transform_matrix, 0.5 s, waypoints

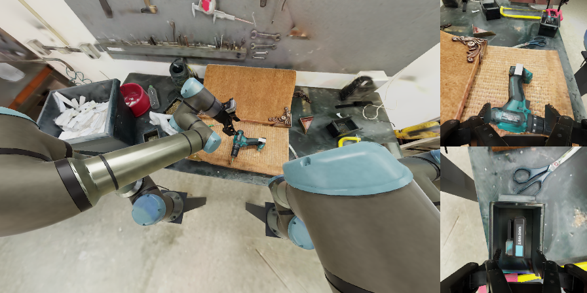R 227 -580 120, 0 1 -100, 97 -25 0, 52. L 425 -37 200, -1 -62 -78, -100 -1 2, 80. Camera 84 -10 765, 37 9 -92, 11 -99 -5
right matrix: 0.250 0.968 -0.002 0.227 0.968 -0.250 0.007 -0.580 0.006 -0.004 -1.000 0.120; gripper: 0.052
left matrix: 0.023 -1.000 -0.007 0.425 -0.783 -0.014 -0.622 -0.037 0.621 0.020 -0.783 0.200; gripper: 0.080

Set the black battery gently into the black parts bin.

right matrix: 0.251 0.968 -0.001 0.227 0.968 -0.251 0.005 -0.581 0.004 -0.002 -1.000 0.183
left matrix: 0.024 -1.000 -0.007 0.425 -0.784 -0.014 -0.621 -0.037 0.621 0.020 -0.784 0.200
